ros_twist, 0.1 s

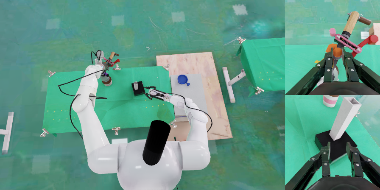R 516 -1 105, 46 74 -49, 89 -37 28, 38. L 710 317 254, 59 3 -80, 5 -100 0, 20. Camera 55 30 1415, 30 -1 -95, -3 -100 0

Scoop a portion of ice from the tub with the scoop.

right_twist: {linear: {x: 0.000, y: 0.000, z: 0.000}, angular: {x: 0.00, y: 0.00, z: 0.00}}
right_gripper: {position: 0.038}
left_twist: {linear: {x: -0.074, y: -0.096, z: 0.046}, angular: {x: 0.07, y: 0.11, z: -0.50}}
left_gripper: {position: 0.000}
